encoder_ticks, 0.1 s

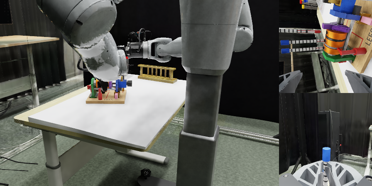R joints -112 -71 90 -104 21 -9 22, 442 -156 222, 88 47 -2, 47 -88 -5, 6. L joints 46 -45 7 -101 32 19 9, 411 -35 151, 63 -68 -36, -27 24 -93, 59. Camera -139 736 389, 41 -85 -32, -90 -43 0
773,1240,3072,864,2282,1948,2297,6,2567,1533,2127,897,2410,2270,2155,59

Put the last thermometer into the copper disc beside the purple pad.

775,1240,3070,869,2282,1944,2300,0,2577,1516,2125,880,2406,2319,2140,60
